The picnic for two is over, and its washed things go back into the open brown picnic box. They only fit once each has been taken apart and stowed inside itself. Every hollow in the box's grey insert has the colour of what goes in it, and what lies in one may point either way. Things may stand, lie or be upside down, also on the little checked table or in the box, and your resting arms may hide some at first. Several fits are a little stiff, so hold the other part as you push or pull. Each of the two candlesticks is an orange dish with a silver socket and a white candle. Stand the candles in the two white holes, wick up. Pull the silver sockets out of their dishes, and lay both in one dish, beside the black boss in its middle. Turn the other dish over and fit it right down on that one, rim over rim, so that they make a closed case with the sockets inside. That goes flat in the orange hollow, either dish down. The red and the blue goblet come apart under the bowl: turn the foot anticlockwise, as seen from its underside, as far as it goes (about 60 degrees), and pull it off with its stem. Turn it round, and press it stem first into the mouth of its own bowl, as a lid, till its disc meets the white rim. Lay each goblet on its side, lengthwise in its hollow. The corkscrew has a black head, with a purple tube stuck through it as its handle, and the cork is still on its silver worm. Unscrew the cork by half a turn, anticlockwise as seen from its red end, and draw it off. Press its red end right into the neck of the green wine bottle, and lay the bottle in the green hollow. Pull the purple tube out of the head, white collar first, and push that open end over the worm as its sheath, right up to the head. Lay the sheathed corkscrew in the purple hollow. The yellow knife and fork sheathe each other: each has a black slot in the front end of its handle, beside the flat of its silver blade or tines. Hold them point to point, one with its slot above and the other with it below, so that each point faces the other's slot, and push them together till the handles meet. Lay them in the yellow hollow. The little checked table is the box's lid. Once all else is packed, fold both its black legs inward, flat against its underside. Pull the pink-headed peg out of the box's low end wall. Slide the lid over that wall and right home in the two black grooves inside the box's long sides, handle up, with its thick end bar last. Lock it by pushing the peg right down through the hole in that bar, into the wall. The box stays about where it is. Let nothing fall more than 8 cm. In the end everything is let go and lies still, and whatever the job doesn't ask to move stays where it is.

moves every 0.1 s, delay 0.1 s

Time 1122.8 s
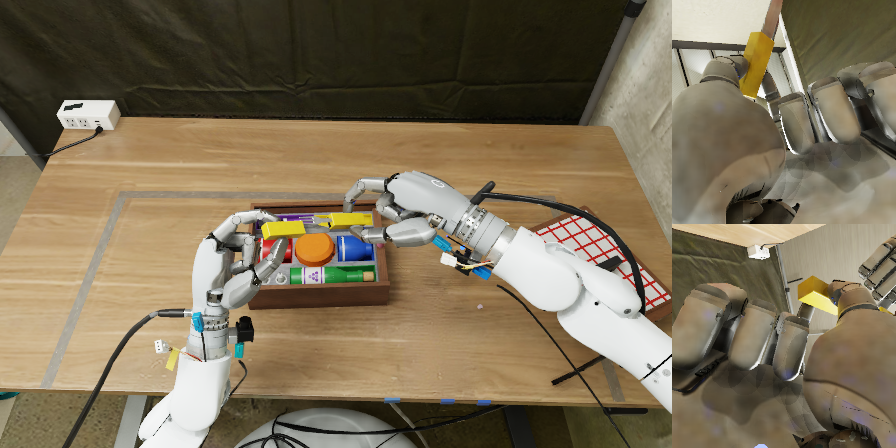C553 R508638361421561501521530407016e616627263 L484626347591467526463469587016e420658239

R485497485500497500490 L503501499
R484496484500496500490 L505502498
R483496482500496500490 L506503498
R482495481500496500490 L508504498
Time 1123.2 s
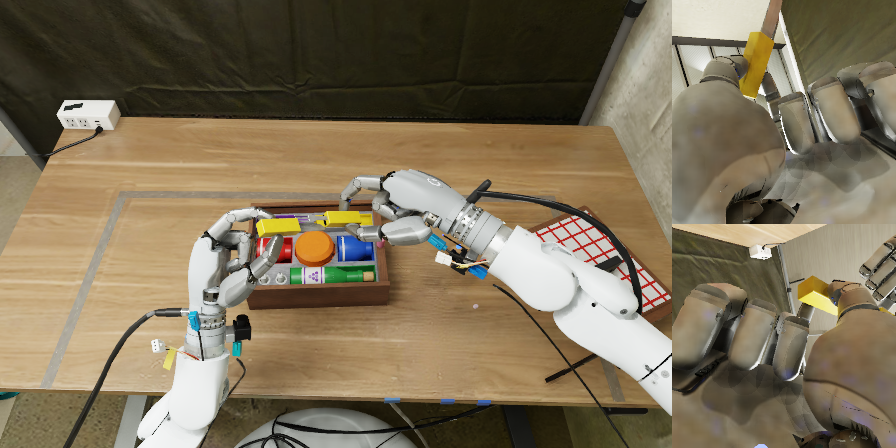C553 R507637361421561502520530407016e616627263 L482625348590465527462469587016e420658239

R500500500500500500490 L509504497
R500500500 L510505497500503502490
R498500498 L510505497500503502490
R497498497 L509504497
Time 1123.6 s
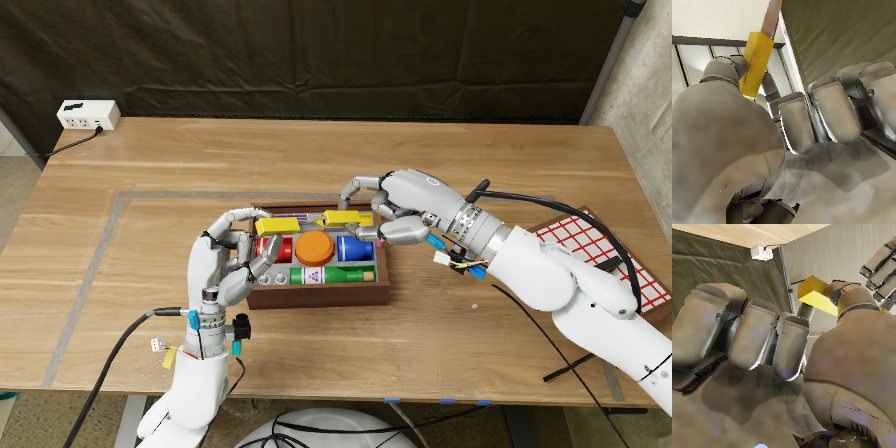C553 R507637361421562503520529406016e616627263 L482625348590465527462469587016e420658240

R497499497 L509504496
R497499497 L509504496
R499500498 L509504496
R501501499 L509504496
R503503500 L508503496
